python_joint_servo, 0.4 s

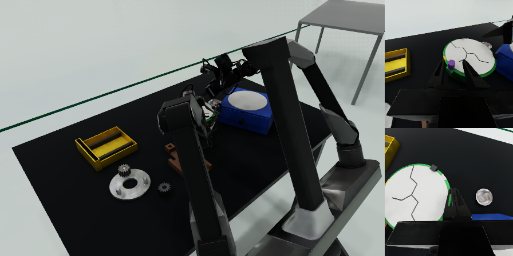R joints 29 105 -90 -2 -14 -6, 523 -116 129, 72 26 -64, 35 -94 0, 0. L joints -45 103 -46 -66 22 12, 435 60 147, 89 -36 -29, -37 -93 0, 38. Camera -218 593 694, 61 -53 -59, -66 -75 0
right.servo_j([0.515, 1.831, -1.571, -0.028, -0.240, -0.112])
right.gripper.move(0.000)
left.servo_j([-0.778, 1.800, -0.809, -1.149, 0.386, 0.217])
left.gripper.move(0.038)

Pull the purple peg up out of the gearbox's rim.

right.servo_j([0.514, 1.832, -1.571, -0.029, -0.240, -0.112])
left.servo_j([-0.750, 1.828, -0.814, -1.174, 0.351, 0.223])
